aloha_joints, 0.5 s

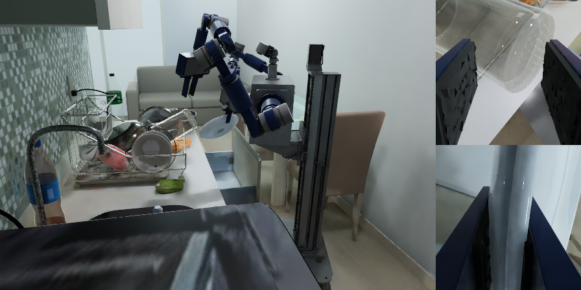R joints 24 56 -6 -130 99 97 49, 240 -336 60, 20 -21 -96, 67 -69 30, 8. L joints -64 72 9 -88 -138 88 -37, 353 156 312, 29 -18 -94, -55 -83 -1, 33. Camera 37 1488 573, 13 -93 -34, -99 -14 0
[-1.111, 1.250, 0.162, -1.543, -2.403, 1.536, -0.652, 0.38, 0.420, 0.971, -0.102, -2.260, 1.732, 1.688, 0.854, 0.09]

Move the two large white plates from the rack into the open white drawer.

[-1.141, 1.118, 0.350, -1.642, -2.328, 1.562, -0.966, 0.38, 0.015, 1.452, -0.474, -2.035, 1.274, 1.710, 1.408, 0.00]
